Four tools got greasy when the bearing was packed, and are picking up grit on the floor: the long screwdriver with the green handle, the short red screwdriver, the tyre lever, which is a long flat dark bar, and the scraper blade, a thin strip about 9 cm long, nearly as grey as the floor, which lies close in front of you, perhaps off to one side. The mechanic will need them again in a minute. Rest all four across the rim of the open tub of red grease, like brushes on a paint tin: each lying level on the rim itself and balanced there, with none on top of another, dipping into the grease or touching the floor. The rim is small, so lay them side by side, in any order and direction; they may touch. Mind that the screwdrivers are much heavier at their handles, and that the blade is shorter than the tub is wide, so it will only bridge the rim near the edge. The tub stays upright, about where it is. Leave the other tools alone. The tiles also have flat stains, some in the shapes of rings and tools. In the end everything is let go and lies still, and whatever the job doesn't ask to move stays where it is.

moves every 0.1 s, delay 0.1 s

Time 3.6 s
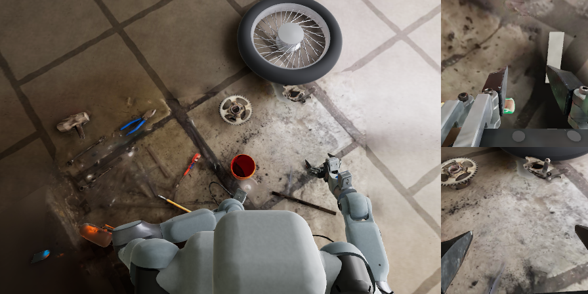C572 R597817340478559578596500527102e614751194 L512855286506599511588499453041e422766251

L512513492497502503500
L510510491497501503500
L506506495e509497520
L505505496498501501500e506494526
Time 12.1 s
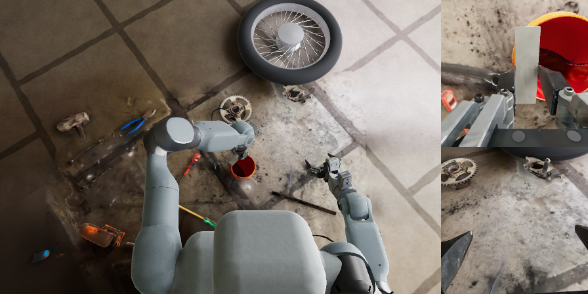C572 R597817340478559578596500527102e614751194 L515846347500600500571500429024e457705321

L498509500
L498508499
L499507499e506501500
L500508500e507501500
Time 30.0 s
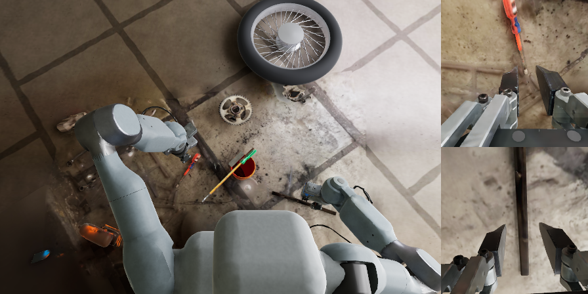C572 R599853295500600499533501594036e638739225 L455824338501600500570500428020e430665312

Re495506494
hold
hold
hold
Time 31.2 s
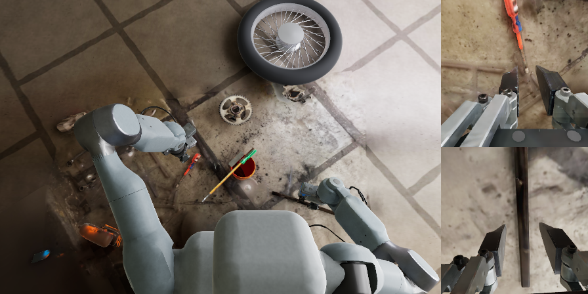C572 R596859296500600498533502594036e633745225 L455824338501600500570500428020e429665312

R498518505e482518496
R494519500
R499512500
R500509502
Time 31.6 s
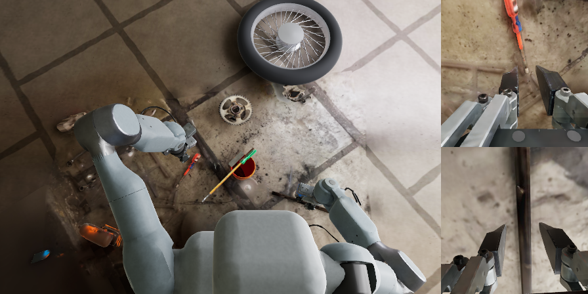C572 R595866296500600498533501594036e628751224 L455824338501600500570500428020e429665312

R500509502e488511495
R500509502e486512493
R500508500
R501508500
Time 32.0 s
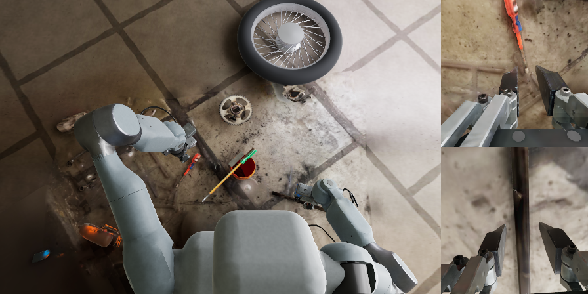C572 R595869297500600499533501594036e624754223 L455824338501600500570500428020e429665312

R501506500
R501505502e489508495
R500505503e487509494
R499504499
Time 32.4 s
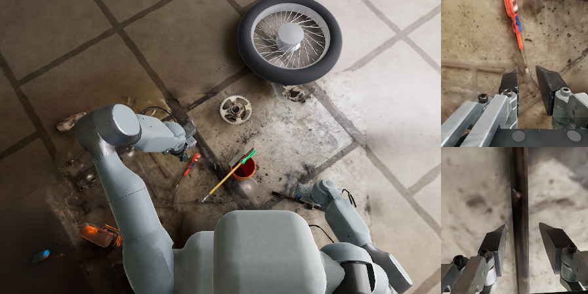C572 R595872298500600499533501594036e621756222 L455824338501600500570500428020e429665312

R501502499
hold
hold
hold
R500500501501500500464
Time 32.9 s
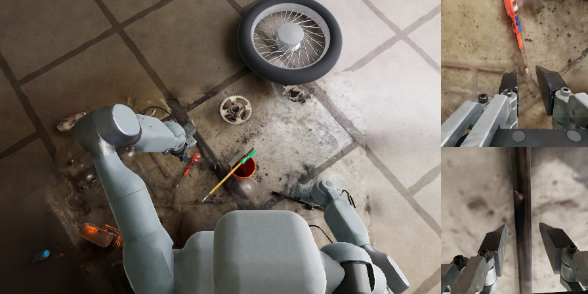C572 R595873297500600499533501594036e620758221 L455824338501600500570500428020e429665312

R500500501501500500464
R500500500500500500477
R500499501500500500483e495503498
R500499501500500500483e495503497
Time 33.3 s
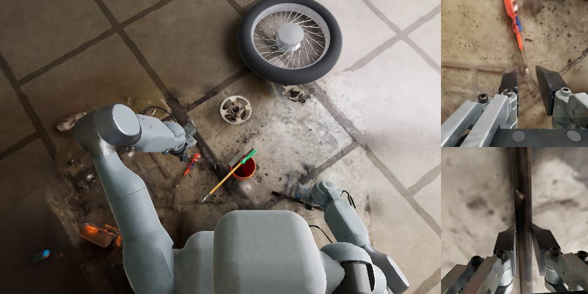C572 R595873297500600499533501594017e619758221 L455824338501600500570500428020e429665312

R500500500500501500483
hold
hold
R500485500
R500470500
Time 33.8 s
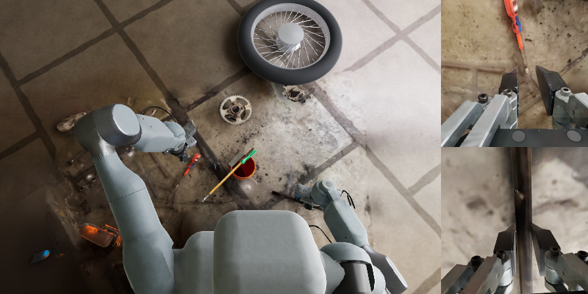C572 R595872297500600499534501594017e619758221 L455824338501600500570500428020e429665312

R485466511501491500490
R469469520501483501490e500503513
R459470524501480501490e495508520
R460470524501481501490
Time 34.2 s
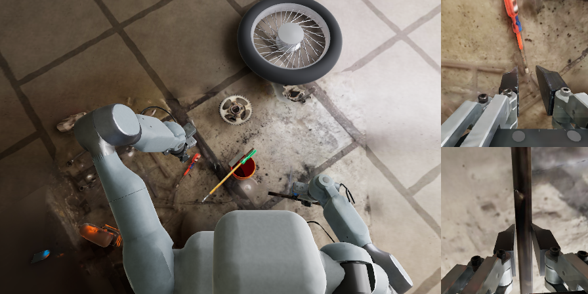C572 R588860300501600498519502598017e621756224 L455824338501600500570500428020e429665312

R461470524501481501490
R463471524501481500490
R465473522502482500490
R465474521501483500490
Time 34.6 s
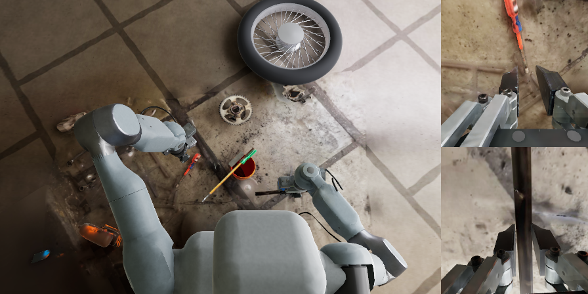C572 R573848308501600498491502600017e621758235 L455824338501600500570500428020e429665312

R470480518501486500490e500498534
R474483518501488501490e502495532
R479487515501489500490
R478488516501489499490
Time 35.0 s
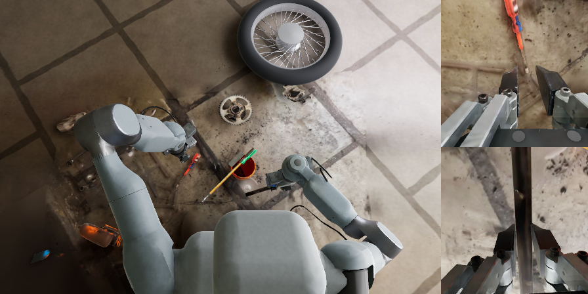C572 R561841314500600499472501596017e619757247 L455824338501600500570500428020e429665312

R475490515500489500490e495495533
R475491516500489500490e498491536
R478493518502489499490
R476495517501489500490
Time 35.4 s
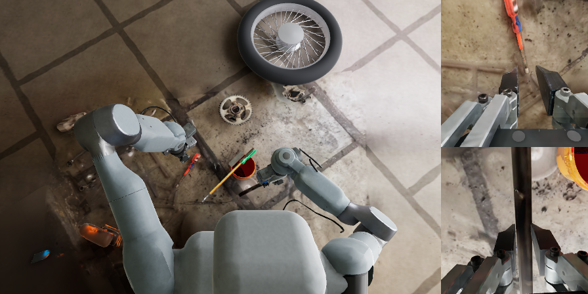C572 R551837319500600499457501590017e617756260 L455824338501600500570500428020e429665312

R474497514500489500490e490493533
R476497516501489499490e491488537
R487498513501493499490
R487499511500494500490
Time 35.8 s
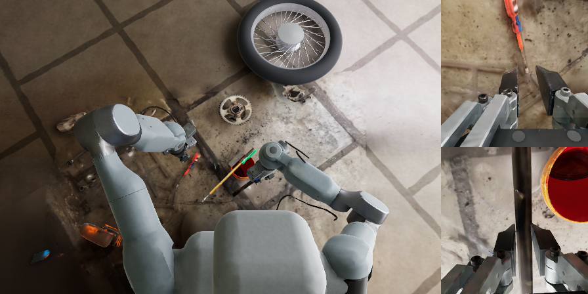C572 R541836323501600499443501582017e612754271 L455824338501600500570500428020e429665312

R486500511500493500490e494490523
R483498511501494500490e495486527
R494498510502497499490
R494499507501497499490
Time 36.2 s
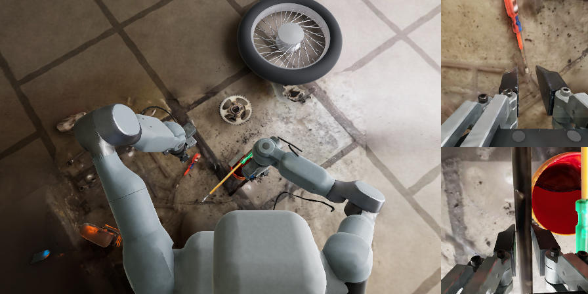C572 R536836326500600499437501577017e610750279 L455824338501600500570500428020e429665312

R492499506500496500490e497489517
R490498507501496500490e498485521
R495498510502497499490
R495499507501497500490
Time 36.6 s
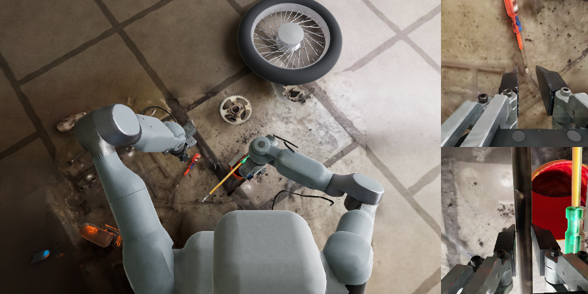C572 R533836328501600499433501574017e609747284 L455824338501600500570500428020e429665312

R492499505500497500490
R492499506500497500490e496486518
R494498505e500482519
R501498507
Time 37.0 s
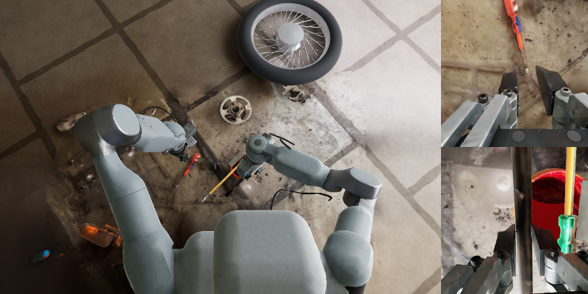C572 R530836329500600498430501571017e607744288 L455824338501600500570500428020e429665312

R502499504
R500499502
R500499503
R500499503
R500499502
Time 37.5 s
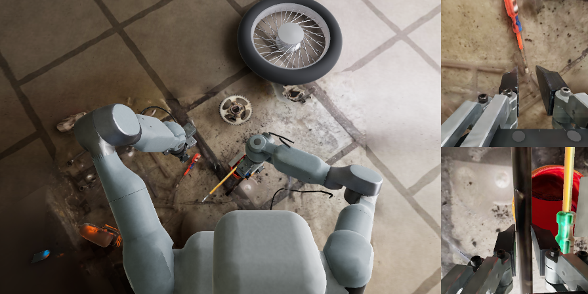C572 R530836329501600499430501571017e607742290 L455824338501600500570500428020e429665312

hold
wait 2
R498509501
R497517501
R498520498
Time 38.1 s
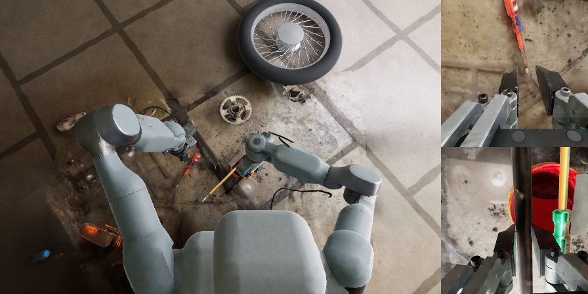C572 R529838331500600500430500571017e607742290 L455824338501600500570500428020e429665312

R500513497e497495507
R500510498e498493508
R502509501
R501510499
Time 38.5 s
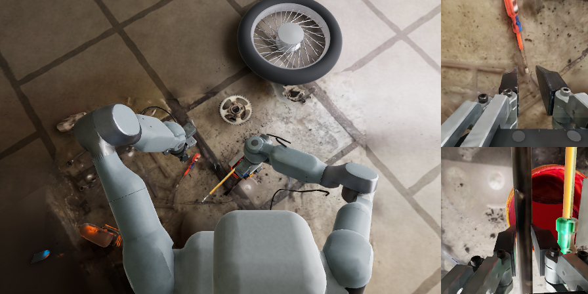C572 R529843331500600500430500571017e605742292 L455824338501600500570500428020e429665312

R500510498
R500510497
R501508497e499495505
R500507497e499494506
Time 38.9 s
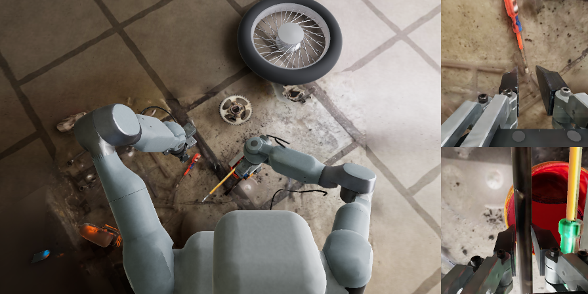C572 R529846331500600500430500571017e604743292 L455824338501600500570500428020e429665312

R501506500
R501504500
R501502498
R500502498
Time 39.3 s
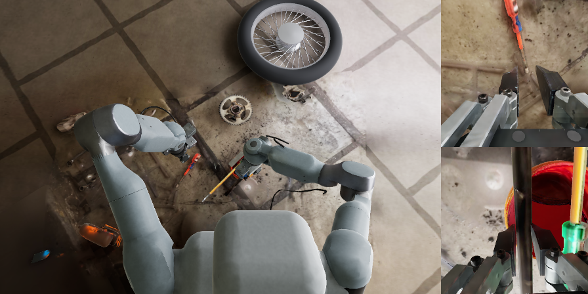C572 R529848331501600500430501571017e604742293 L455824338501600500570500428020e429665312

R500502498
R500501497
R500501497
R500501498
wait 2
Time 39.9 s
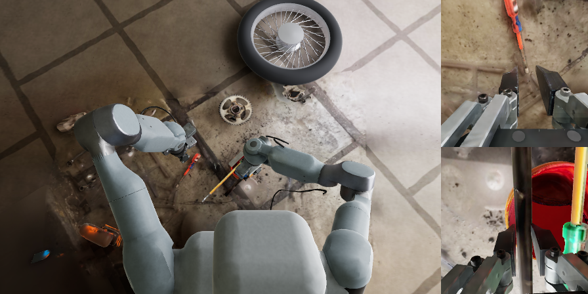C572 R529848331501600500430501571017e604742293 L455824338501600500570500428020e429665312

R500500499500500500514
R500500500500500500511
R500500500500500500508
hold
hold
